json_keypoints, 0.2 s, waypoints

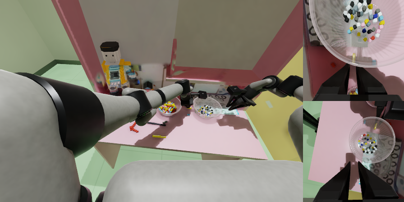R 470 -348 112, -5 44 -90, 99 11 0, 20. L 563 -169 24, 9 -34 -93, -98 11 -14, 16. Base. Camera 65 59 574, 70 1 -71, 0 -100 -1
{"right": {"points": [476.0, -400.3, 220.2, 450.7, -350.2, 112.3, 490.1, -345.8, 112.4]}, "left": {"points": [551.5, -128.1, 136.1, 545.1, -167.4, 21.5, 580.1, -171.2, 26.4]}, "base": [0.0, 0.0, 0.000]}

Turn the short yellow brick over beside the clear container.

{"right": {"points": [476.2, -400.5, 220.4, 450.9, -350.4, 112.5, 490.2, -346.0, 112.5]}, "left": {"points": [551.3, -128.8, 136.1, 544.4, -168.3, 21.5, 580.8, -172.2, 26.7]}, "base": [-0.1, -0.1, 0.000]}
